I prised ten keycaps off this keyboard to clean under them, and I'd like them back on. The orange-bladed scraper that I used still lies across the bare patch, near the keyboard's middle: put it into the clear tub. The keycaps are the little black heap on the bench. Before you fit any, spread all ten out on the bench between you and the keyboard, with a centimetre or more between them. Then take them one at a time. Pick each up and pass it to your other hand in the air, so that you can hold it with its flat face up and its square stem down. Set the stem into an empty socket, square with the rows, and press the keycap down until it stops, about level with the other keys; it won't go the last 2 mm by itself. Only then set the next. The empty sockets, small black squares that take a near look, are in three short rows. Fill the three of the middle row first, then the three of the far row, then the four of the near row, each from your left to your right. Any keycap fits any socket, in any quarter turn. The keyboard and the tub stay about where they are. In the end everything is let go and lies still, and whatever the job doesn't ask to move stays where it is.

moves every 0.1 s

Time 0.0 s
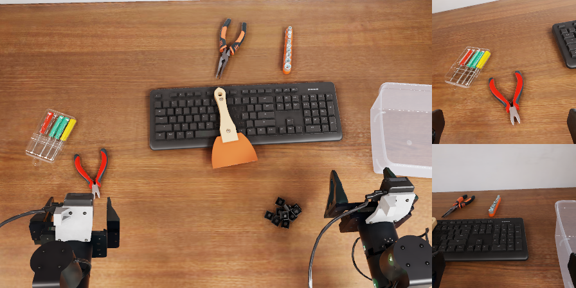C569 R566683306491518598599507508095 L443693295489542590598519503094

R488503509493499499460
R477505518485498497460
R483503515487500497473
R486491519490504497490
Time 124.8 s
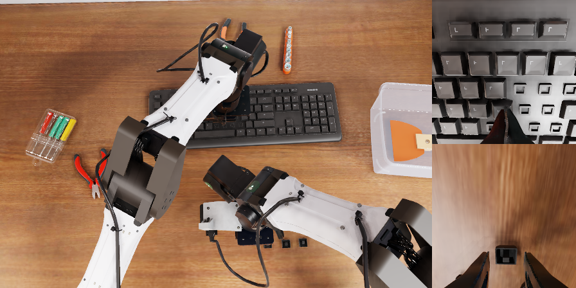C569 R519723287499600501495499600027 L508720347496600507600504503000

R502509500 L501504503
R503507499 L501504503
R502505500 L501504503
R501505500 L501504503
R501505500 L501505503
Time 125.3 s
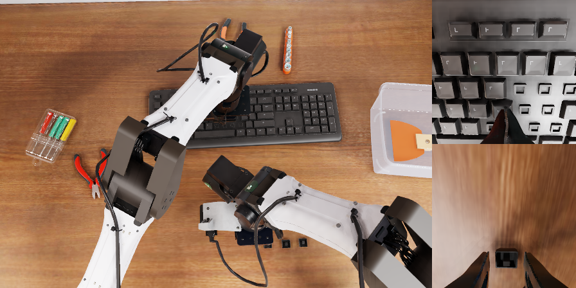C569 R519724287500600500495500600027 L508720347496600507600504503000

R502505500 L501504503
R502504500 L500504502
R501502500 L500504502
L500504502
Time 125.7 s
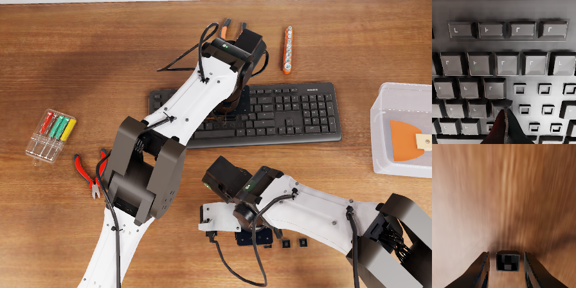C569 R520725287501600499495501600027 L508720347496600506600504503000

L501504502
L501504502
L501504502
L501504502
R500500501500500500485 L503489504503500497500
R500500500500500500485 L505474507506499496500
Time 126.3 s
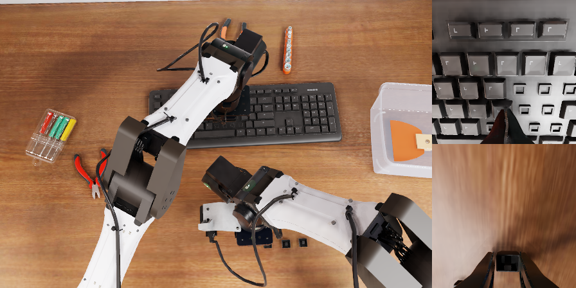C569 R519725287501600499495501600020 L508720347496600506600504502000

R500500500500500500493 L505468508507500495500
L505455508510499492527
L505441507513499490527
L503439497512499483515
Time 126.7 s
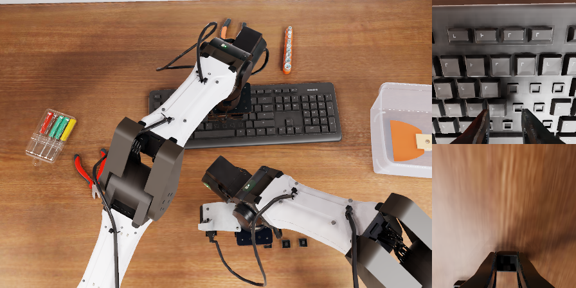C569 R519725287501600499495501600016 L509718348499600509600501502026

R501500500500500500506 L500441488510499477500
R494492506503500503500 L497448480506499473500
R488484511505500506500 L495456476504499472500
R488474511505500507500 L496460473503500471500
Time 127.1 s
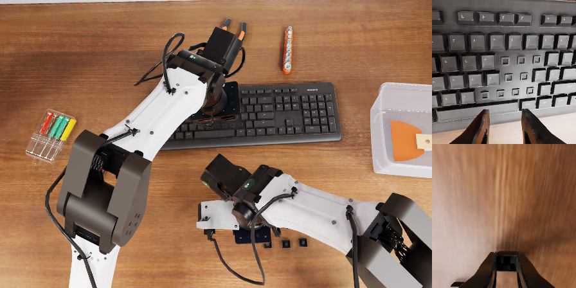C569 R518724288499600501495499600016 L507709343524596517597475504026

R492467508504500507500 L499461470503501471500
R494467505502500514500 L500459470503501470500
R495472502500500520500 L500458470503501470500
R497476498497499523500 L500459470503501470500
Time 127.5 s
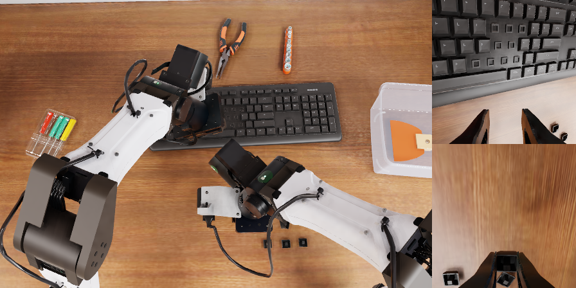C569 R515714293485599506498493600016 L506705335548586518587450504026

R499481491495497524500 L500460469503500470500
R498483488494496525500 L500460468502500469500
R496481487494495526500 L500460468501500469500
R494480487494495526500 L500461468501501469500
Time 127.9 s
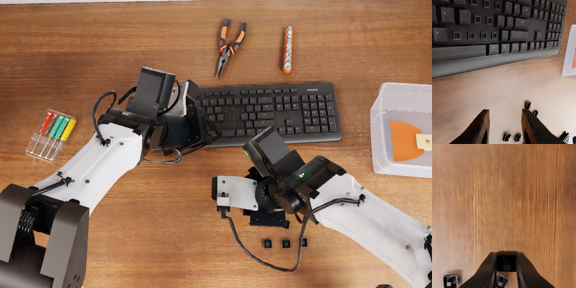C569 R515708295461592506501494600016 L504700327570569520570428504026

R493479487495494527500 L500462468501501469500
R493479486495494527500 L500464467500502469500
R494478486495494528500 L499465467499502470500
R493478486494494528500 L499466467499502470500
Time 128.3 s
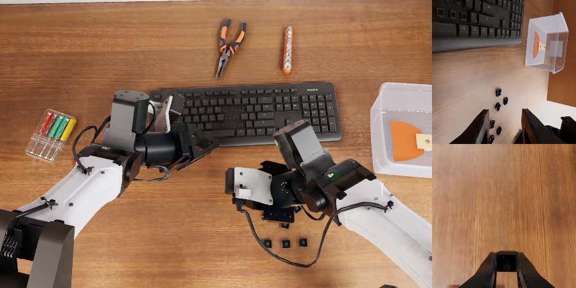C569 R514702296439579505501495600016 L503695321586545523546411501026

R493477485494494528500 L498467468498502470500
R493476485495494529500 L496468463496504472500
R494475485495495529500 L494470457493506474500
R494476484494495527500 L493468452492510478500
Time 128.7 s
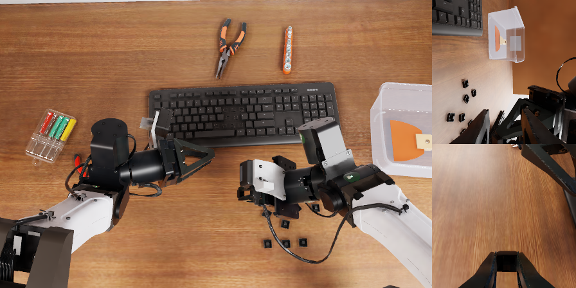C569 R513695297420560504501495600016 L502689313595519523521402497026

R495478483494494524500 L492469448491514483500
R496480484493495522500 L492469450494515486500
R497479485493496523500 L498469456499514487500
R497478485492496525500 L503474460498514489500
